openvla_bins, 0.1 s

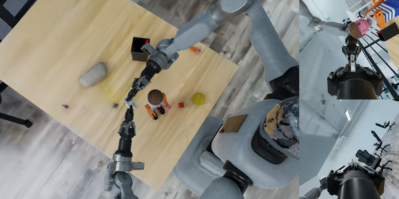R -87 -1 1019, -56 74 -37, -49 6 87, 5. L -76 33 1022, 13 -98 15, -49 6 87, 13. Camera 1356, -1 -22 -97

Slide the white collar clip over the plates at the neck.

128 128 128 128 128 128 0 128 128 128 128 128 128 81
